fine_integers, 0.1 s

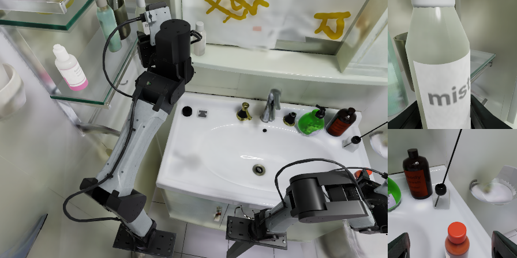R 113 -588 168, 82 -54 -22, -55 -83 -1, 69. L 397 118 546, 89 46 -2, 45 -89 -3, 35. Camera -144 29 881, 57 -3 -82, -7 -100 -1
11347,-58761,16762,21147,-6481,17015,6933,39705,11796,54555,-19781,-4406,-19160,3534

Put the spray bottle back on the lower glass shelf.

11348,-58761,16743,21143,-6496,16998,7015,38448,12835,55109,-19564,-4778,-19187,2391
